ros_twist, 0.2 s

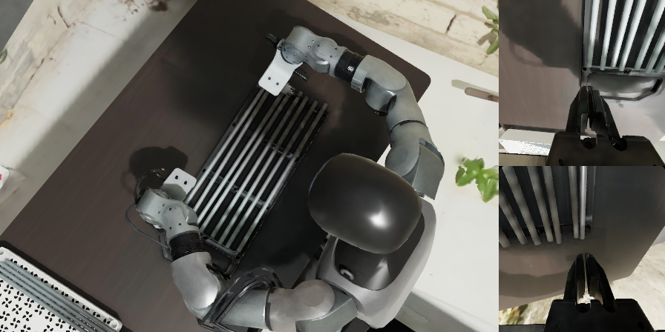R 359 -281 68, 28 -5 -96, 96 6 28, 2. L 345 137 70, 4 -8 -100, -100 -8 -3, 2. Camera 59 250 1264, 17 -24 -95, -81 -58 0

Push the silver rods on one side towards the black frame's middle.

right_twist: {linear: {x: 0.000, y: 0.000, z: 0.000}, angular: {x: 0.00, y: 0.00, z: 0.00}}
right_gripper: {position: 0.002}
left_twist: {linear: {x: 0.005, y: -0.005, z: -0.005}, angular: {x: 0.00, y: 0.00, z: 0.00}}
left_gripper: {position: 0.001}
